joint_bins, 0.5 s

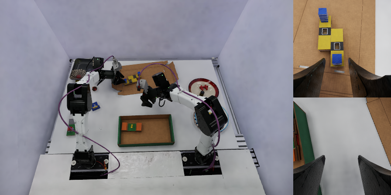R joints 33 104 70 -15 -35 -31, 332 4 101, 15 78 -61, 98 -21 -2, 59. L joints -4 134 102 -21 60 49, 525 138 70, 25 -89 -39, -96 -27 0, 42. Camera -158 4 953, 51 -2 -86, -3 -100 1

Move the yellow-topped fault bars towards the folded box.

112 154 152 143 121 136 162 126 131 128 133 127 126 116
